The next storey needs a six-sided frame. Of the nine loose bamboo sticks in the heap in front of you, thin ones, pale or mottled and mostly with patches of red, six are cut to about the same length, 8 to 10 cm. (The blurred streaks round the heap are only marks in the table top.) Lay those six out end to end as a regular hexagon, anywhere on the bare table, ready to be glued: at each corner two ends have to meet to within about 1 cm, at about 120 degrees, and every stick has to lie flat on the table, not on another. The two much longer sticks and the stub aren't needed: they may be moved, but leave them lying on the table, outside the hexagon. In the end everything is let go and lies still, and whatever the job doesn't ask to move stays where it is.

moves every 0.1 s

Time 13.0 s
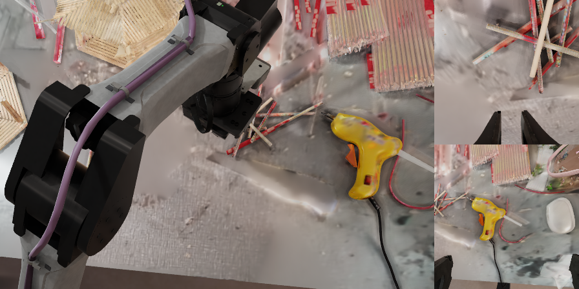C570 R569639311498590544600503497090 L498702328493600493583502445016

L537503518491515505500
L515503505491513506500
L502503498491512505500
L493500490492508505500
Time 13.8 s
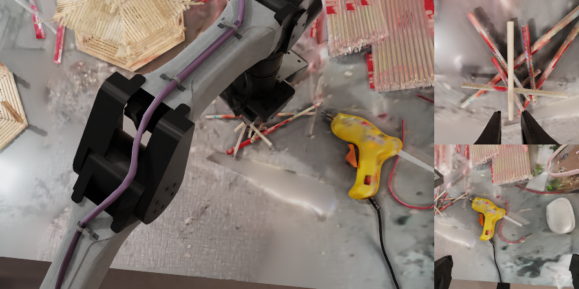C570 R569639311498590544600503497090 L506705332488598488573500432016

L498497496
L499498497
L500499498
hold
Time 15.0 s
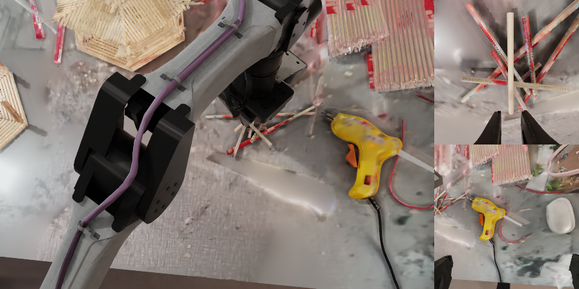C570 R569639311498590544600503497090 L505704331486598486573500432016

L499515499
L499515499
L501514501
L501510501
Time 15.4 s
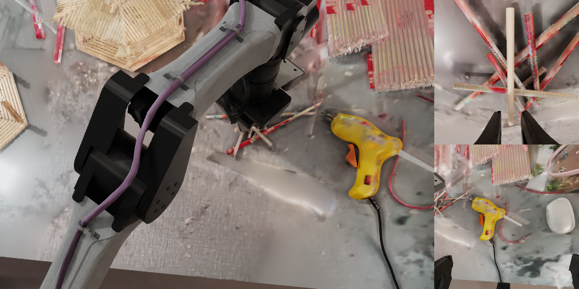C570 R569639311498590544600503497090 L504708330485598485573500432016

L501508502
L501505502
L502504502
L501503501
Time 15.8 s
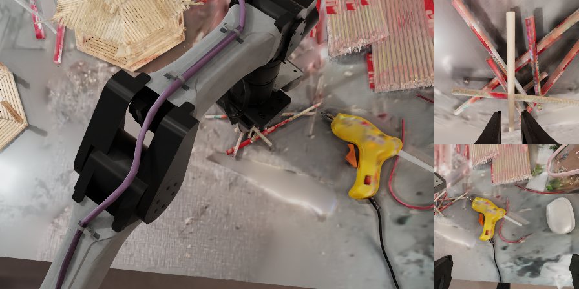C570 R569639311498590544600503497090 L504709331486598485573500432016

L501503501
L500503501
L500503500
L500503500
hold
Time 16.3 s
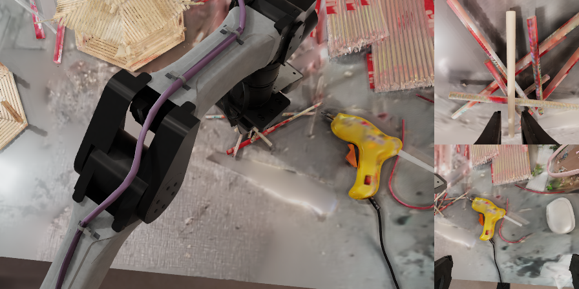C570 R569639311498590544600503497090 L504710330486598485573500432016

L501498502
L501498501
L501497500
L500497500
L500497500
L500498500
L500498500
L500498500
L500498500
L500498500
L500498500
L500498500
L500498500
L500498500
L500498500
L500498500
hold
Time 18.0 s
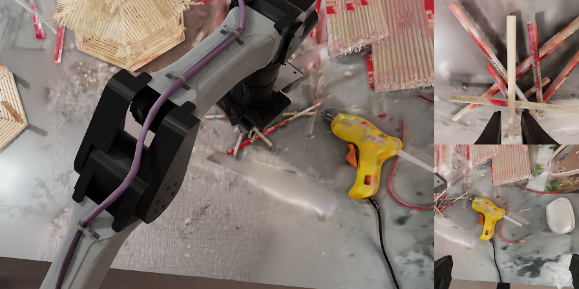C570 R569639311498590544600503497090 L504710331486598486573500432016

L500498500500500500484
L500498500500500500484
hold
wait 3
L500491500
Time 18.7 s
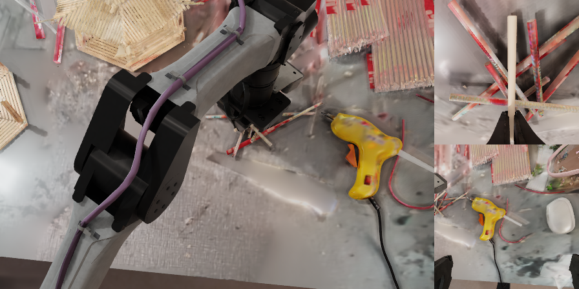C570 R569639311498590544600503497090 L504710331486598486573500432003

L500484500
L501474501
L502467502
L486468492501504497498
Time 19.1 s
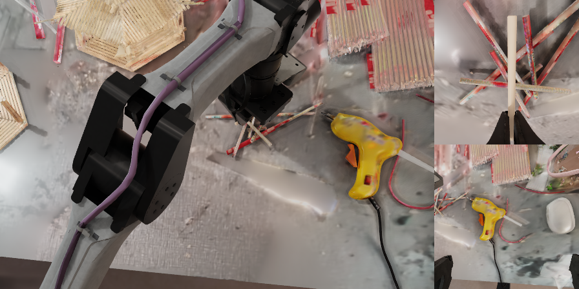C570 R569639311498590544600503497090 L505704331487598487573500431003

L470473480501507496498
L446481474502511495498
L434488486505512491498
L428500499508514489498
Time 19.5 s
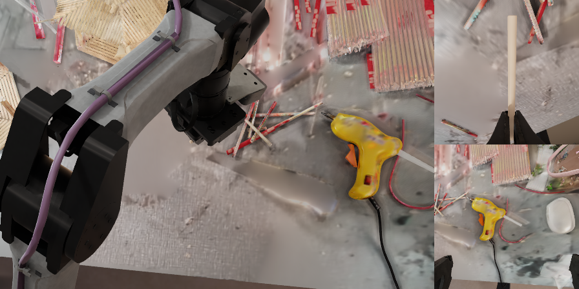C570 R569639311498590544600503497090 L485695320488598486567497426003

L427508506509517488498
L430518511510520488498
L432523515510522488498
L448530522510523489498
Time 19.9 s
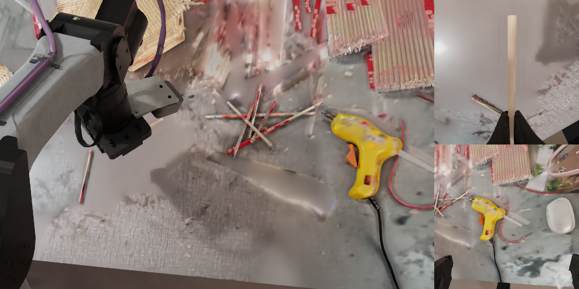C570 R569639311498590544600503497090 L457698318496600492559496419003

L464534526511523490498
L486531525510521491498
L500528520508518492498
L506522515505512493498
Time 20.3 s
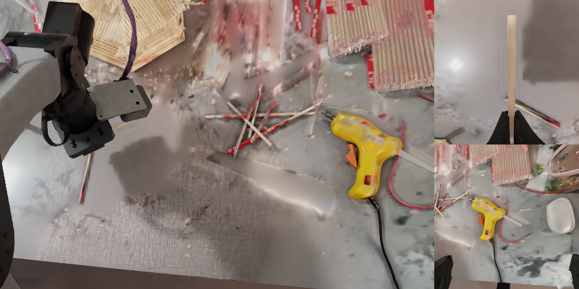C570 R569639311498590544600503497090 L449704323501600501545501410003

L507519509502508495498
L506516505500504496498
L505515503500502496498
L505515502499501496498
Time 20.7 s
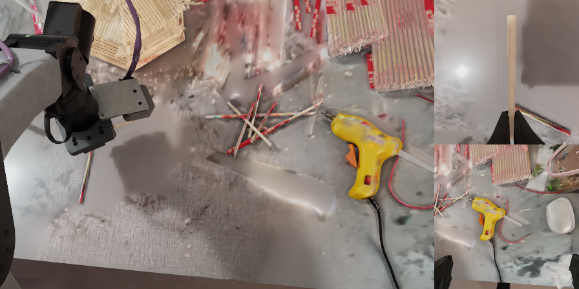C570 R569639311498590544600503497090 L450705325502600503540502409003

L504514501498501497498
L503512500498501497498
L502507500
L501502501
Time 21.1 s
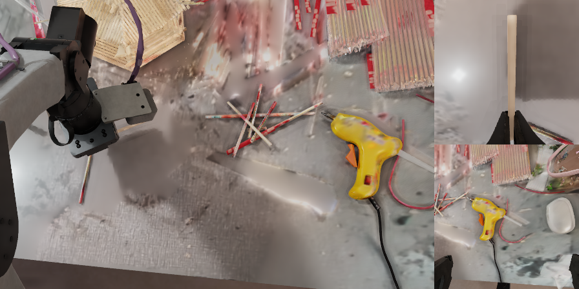C570 R569639311498590544600503497090 L451708325505600502539500408003

hold
hold
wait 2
L497505499500499501498
L495511500
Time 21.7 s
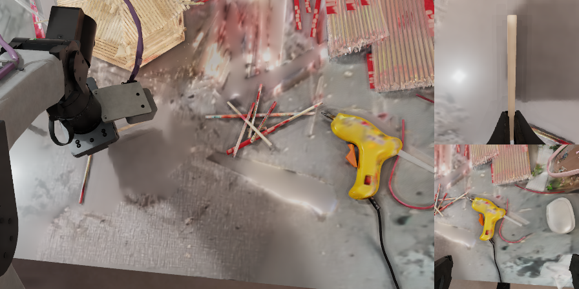C570 R569639311498590544600503497090 L451709325506600502540500408003

L496514500
L497515500
L499511501
L500507502
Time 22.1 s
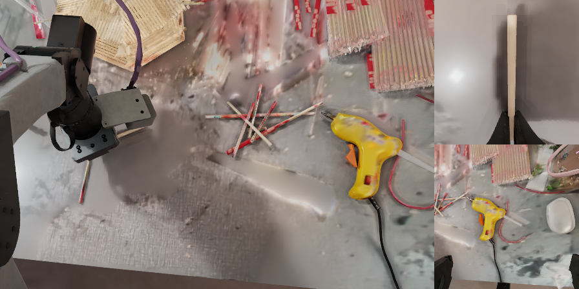C570 R569639311498590544600503497090 L450713325505600501540499408003

L499503502
L499502501
hold
hold
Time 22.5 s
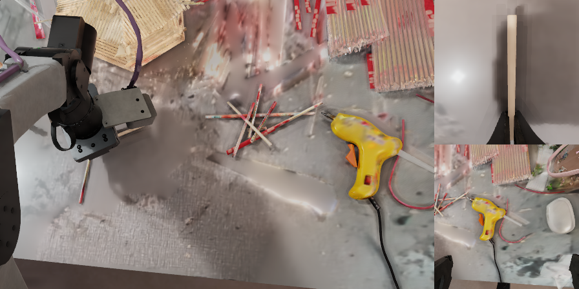C570 R569639311498590544600503497090 L450714325506600502540500408003

hold
hold
L499500500500499501514
L499500500500499501514
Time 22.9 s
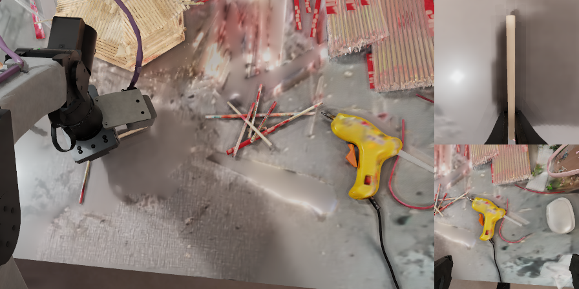C570 R569639311498590544600503497090 L451714324506600501540498408010

L499500501500499501510
L498500504
L498500505
L498500505
L498494505
L498489505
L498482505
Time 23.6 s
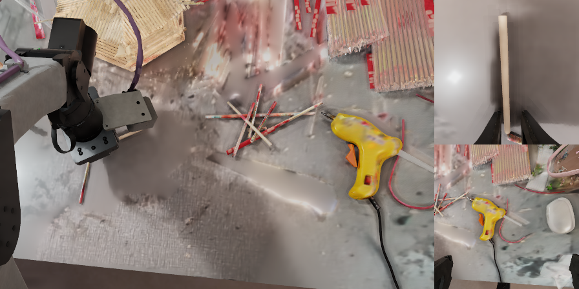C570 R569639311498590544600503497090 L450714324506600500540498408016

L498474505
L510469499501489501500
L520466491501479500500
L538468488499467500500
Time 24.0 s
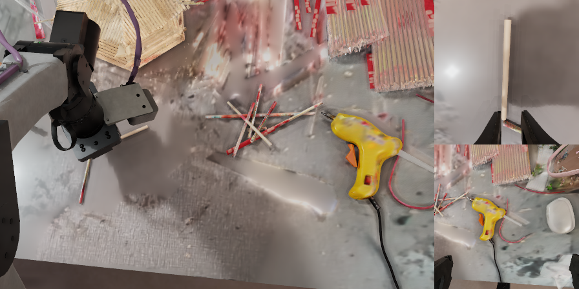C570 R569639311498590544600503497090 L453709323505600501549498413016

L553473487498460500500
L560481488496451500500
L561483494496445500500
L560485500496439501500
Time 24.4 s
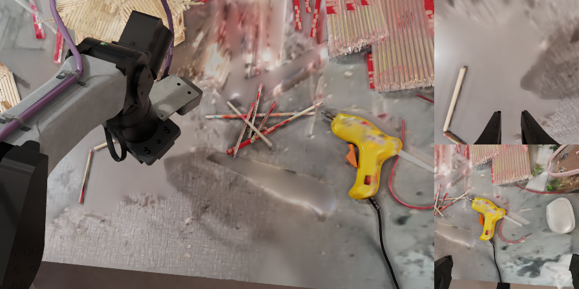C570 R569639311498590544600503497090 L474704320505600500579496438016

L559491501495436501500
L559496500493435502500
L558497499493435502500
L559497503494436502500
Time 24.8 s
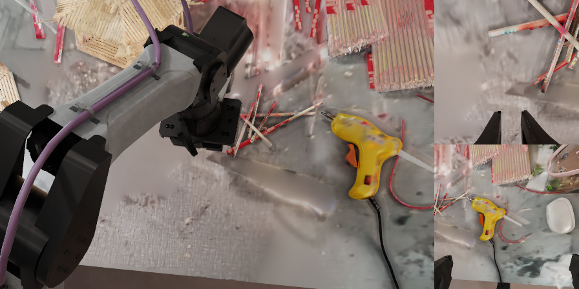C570 R569639311498590544600503497090 L495704322505600498599494490016

L558497505494438503500
L548499507494441503500
L538501509494445503500
L518503504494453504500
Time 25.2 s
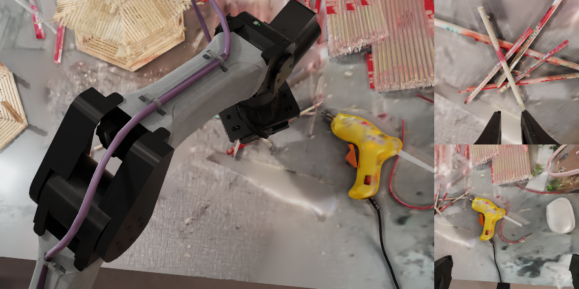C570 R569639311498590544600503497090 L513705327507600497591495541016

L506504501494461504500
L498501496495474504500
L498499496497484503500
L498497497498491502500
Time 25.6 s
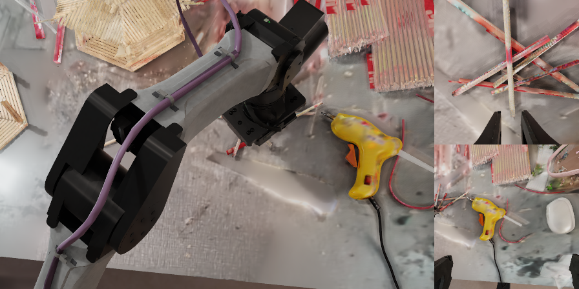C570 R569639311498590544600503497090 L514706327505600495578499562016

L499496498499495501500
L499496498499497501500
L499496498
L499496498
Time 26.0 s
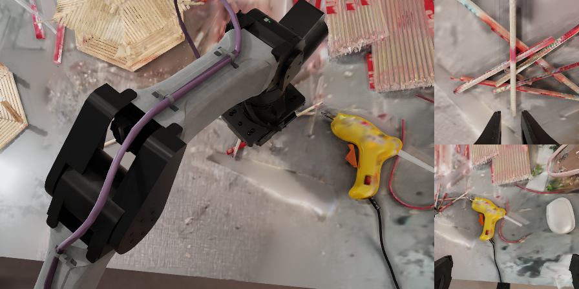C570 R569639311498590544600503497090 L514706327505600495576500564016

L500497499
L500498499
hold
hold
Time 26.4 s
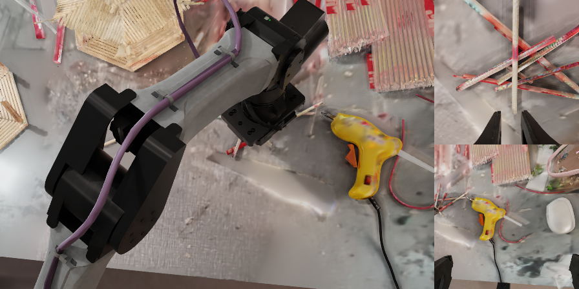C570 R569639311498590544600503497090 L514706327504600494576500565016

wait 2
L501503501
L502507501
L503511501
L504515501
L503518501
L503518501
L502515500
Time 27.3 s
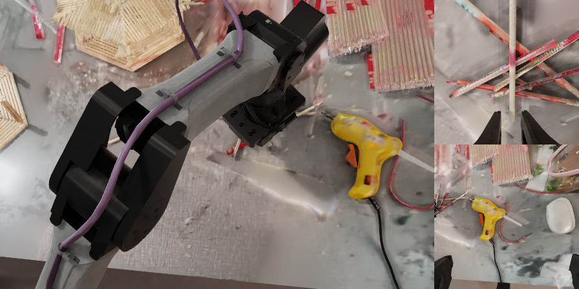C570 R569639311498590544600503497090 L514708327505600495576500565016

L501514499
L501512498
L500510498
L501509498
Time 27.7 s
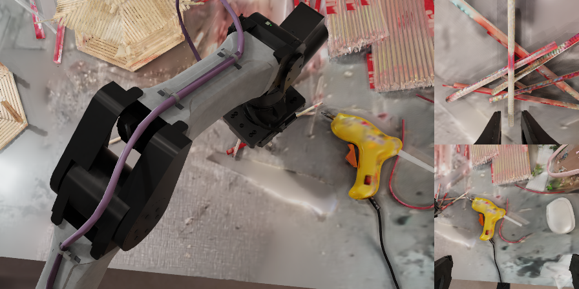C570 R569639311498590544600503497090 L514709327505600495576500565016

L501509498
L500509498
L500508498
L500505499
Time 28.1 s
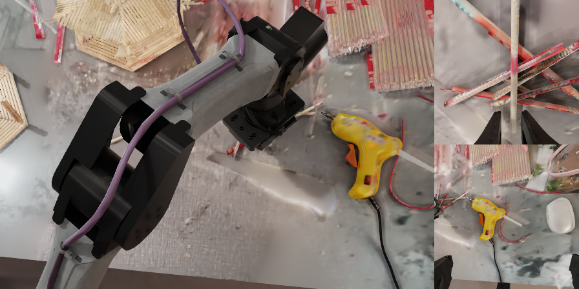C570 R569639311498590544600503497090 L514711327504600494576500565016

L501502500
hold
hold
hold
hold
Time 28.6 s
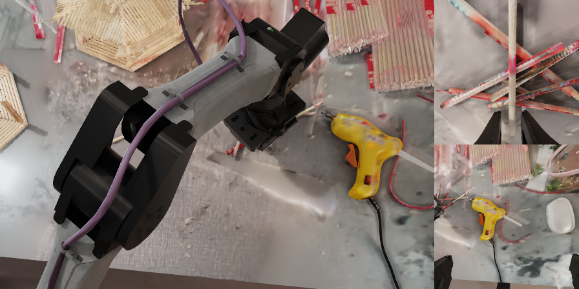C570 R569639311498590544600503497090 L515712327505600495576500565016

L499500500500500500484
L499500500500500500484
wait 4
L499491500
L499483500
L486471497500497501498
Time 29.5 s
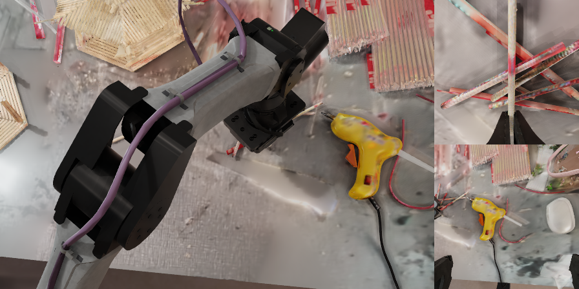C570 R569639311498590544600503497090 L514712326504600494576501565003

L473460494501494501498
L449461491502490501498
L428467489504487501498
L430486493505486502498
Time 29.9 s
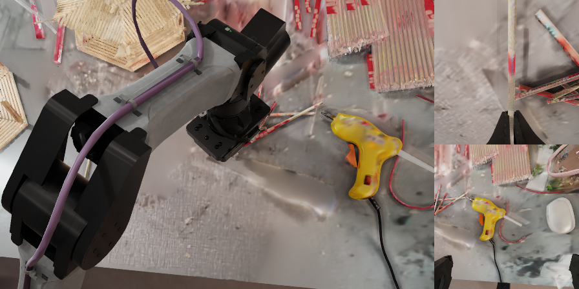C570 R569639311498590544600503497090 L498705320502600491569505572003

L445504500507487501498
L475512507508490500498
L493511510508493499498
L503500515509495498498
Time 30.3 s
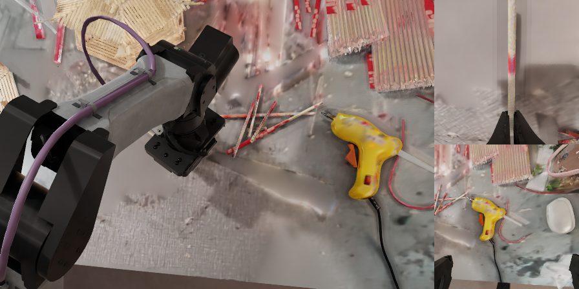C570 R569639311498590544600503497090 L486710318500600493561506579003

L504494515508497498498
L502493510505498499498
L501493507504499499498
L501492506503499499498
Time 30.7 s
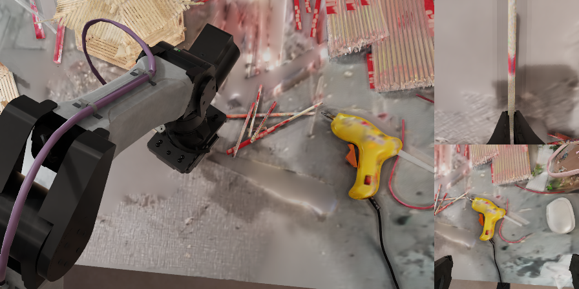C570 R569639311498590544600503497090 L487711320501600496560503580003

L501492506503499500498
L500493505
L501493505
L501493504
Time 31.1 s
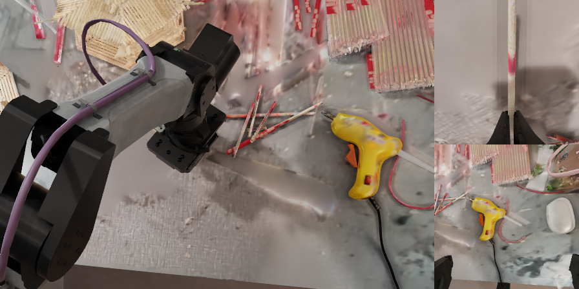C570 R569639311498590544600503497090 L487710320500600497559503581003

L502493504
L502494503
L501497502
hold
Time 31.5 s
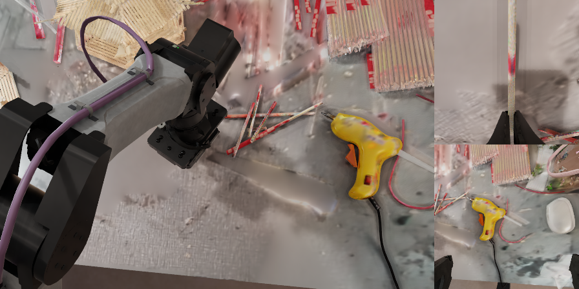C570 R569639311498590544600503497090 L487709322501600499559500581003

L499501498
L499501498
L499501498
L499501498
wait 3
L501506499
L503510498
L503514499
L503518499
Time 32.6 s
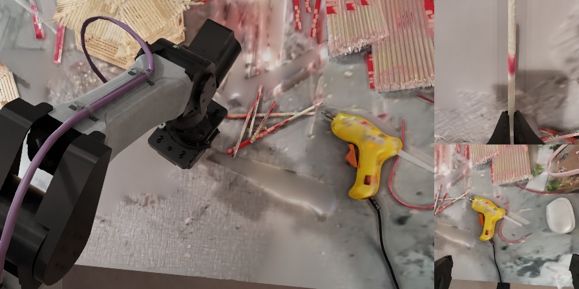C570 R569639311498590544600503497090 L488709322501600499559500581003

L501519498
L500519497
L500518497
L500517497
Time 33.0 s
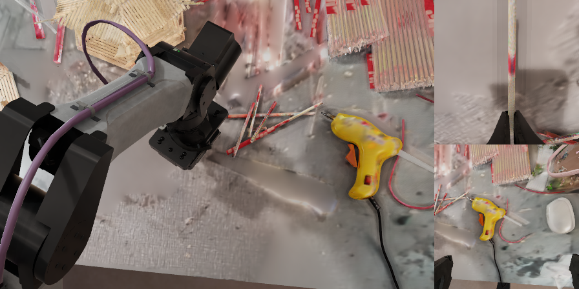C570 R569639311498590544600503497090 L488710322502600500559499581003

L500516496
L500515496
L500515496
L500512496
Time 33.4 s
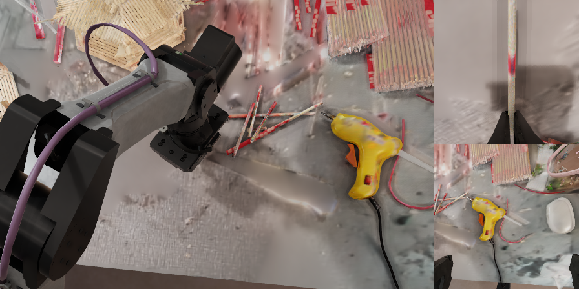C570 R569639311498590544600503497090 L488713321501600499559500581003

L500507498499501500514
L501502500500501500514
L501500501501501499511
hold
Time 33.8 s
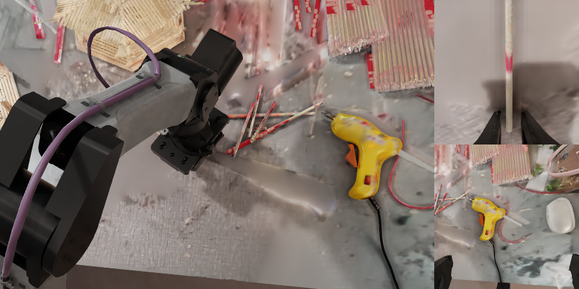C570 R569639311498590544600503497090 L488714321501600499559500581016

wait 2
L500493500
L500488499
L500481499
L500473500
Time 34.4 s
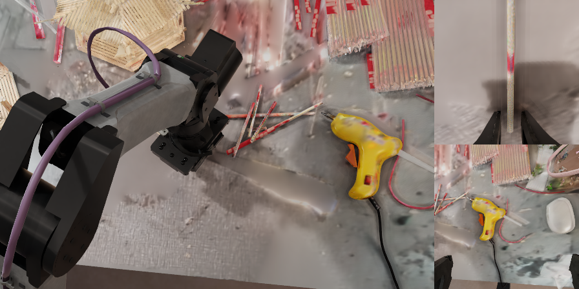C570 R569639311498590544600503497090 L487714321501600498559501581016

L511467502501512500500
L524462505502524499500
L538466520503538498500
L545475532503547499500
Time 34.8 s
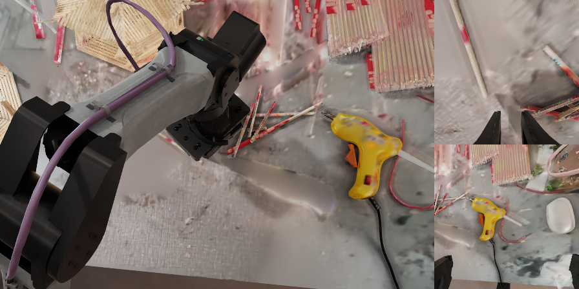C570 R569639311498590544600503497090 L497704326503600502576497565016

L544491543501552501500
L538505543500556504500
L526510536499557505500
L517508530500557505500
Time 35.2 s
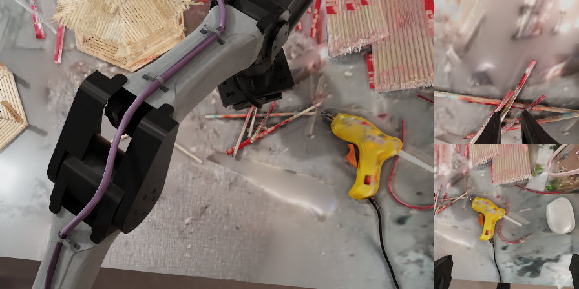C570 R569639311498590544600503497090 L511707341504600504598495519016

L506505518500548505500
L500504510500541504500
L496502502499527503500
L496500501499516502500
